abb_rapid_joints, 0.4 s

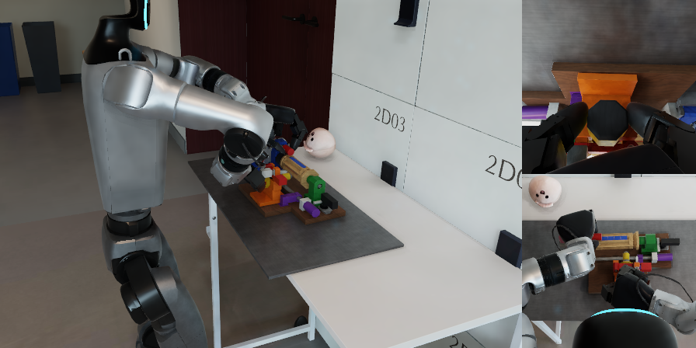R joints -68 -42 121 -16 -62 45 -15, 264 -3 61, 60 4 -80, -8 100 -1, 33, tips -16 64 128, -16 105 125, -50 44 59. L joints -70 35 -78 3 -46 68 44, 374 79 97, 15 -25 -96, 99 5 14, 16, tips 7 72 122, 9 95 127, 46 41 54. Camera -90 -920 514, 34 85 -40, 93 -37 1
T_ROB_R: MoveAbsJ [-68.0,-41.8,121.1,-16.0,-62.3,45.3,-15.3], vmax, fine, tool0;
T_ROB_R: g_MoveTo 32.9;
T_ROB_R: Set_thumb [-15.8,63.7,127.7];
T_ROB_R: Set_index [-16.3,105.2,125.0];
T_ROB_R: Set_middle [-50.2,43.9,58.6];
T_ROB_L: MoveAbsJ [-69.5,35.0,-78.5,2.9,-46.0,67.7,44.4], vmax, fine, tool0;
T_ROB_L: g_MoveTo 15.6;
T_ROB_L: Set_thumb [7.4,72.1,121.8];
T_ROB_L: Set_index [9.5,94.7,127.5];
T_ROB_L: Set_middle [46.0,40.5,54.2];

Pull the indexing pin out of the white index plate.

T_ROB_R: g_MoveTo 0.0;
T_ROB_R: Set_thumb [-15.7,64.1,127.6];
T_ROB_R: Set_index [-16.3,105.4,125.1];
T_ROB_R: Set_middle [-50.2,43.9,58.4];
T_ROB_L: MoveAbsJ [-68.9,33.7,-76.7,3.7,-46.7,68.3,45.6], vmax, fine, tool0;
T_ROB_L: g_MoveTo 0.0;
T_ROB_L: Set_thumb [7.4,71.9,121.8];
T_ROB_L: Set_index [9.5,94.8,127.5];
T_ROB_L: Set_middle [46.0,40.5,54.1];
